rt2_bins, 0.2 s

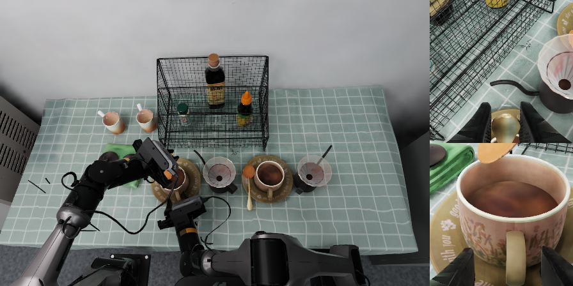R 205 151 52, 85 31 -42, 34 -94 0, 42. L 282 142 212, 50 -56 -66, -80 -60 -10, 16. Camera 0 -2 873, 43 3 -90, -2 -100 -5

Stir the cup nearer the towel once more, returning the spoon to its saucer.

0 128 128 128 128 128 128 159 133 129 121 118 134 140 255
